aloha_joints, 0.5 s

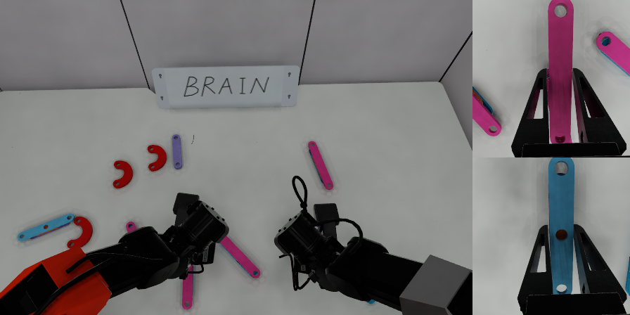R joints 44 103 -53 24 -21 44, 253 -170 47, 44 -3 -90, 1 -100 3, 20. L joints -47 111 -66 24 18 -37, 281 95 52, 46 -8 -88, -17 -99 0, 21. Camera 40 -4 847, 48 0 -87, -2 -100 -1
[-0.813, 1.946, -1.155, 0.419, 0.306, -0.646, 0.21, 0.768, 1.804, -0.927, 0.411, -0.363, 0.765, 0.20]

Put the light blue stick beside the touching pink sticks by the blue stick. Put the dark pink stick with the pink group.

[-1.043, 2.028, -1.095, 0.436, 0.421, -1.045, 0.08, 0.646, 1.611, -0.491, 0.105, -0.315, 0.639, 0.07]
